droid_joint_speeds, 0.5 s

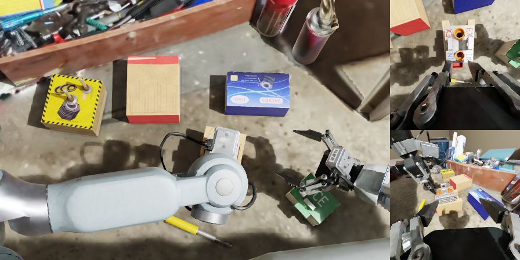R joints -41 22 -62 96 36 34 2, 302 -145 188, 52 76 -39, 83 -56 3, 96. L joints 21 -61 64 -109 -112 20 -75, 280 -2 145, 21 -7 -98, -34 -94 0, 37. Camera 110 67 1177, 26 -3 -97, -13 -99 0

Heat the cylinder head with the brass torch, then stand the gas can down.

[-0.29, 0.21, 0.29, -0.12, 0.07, 0.03, 0.55, 0.04, -0.13, 0.03, 0.06, -0.15, -0.13, -0.08, -0.09, 0.62]
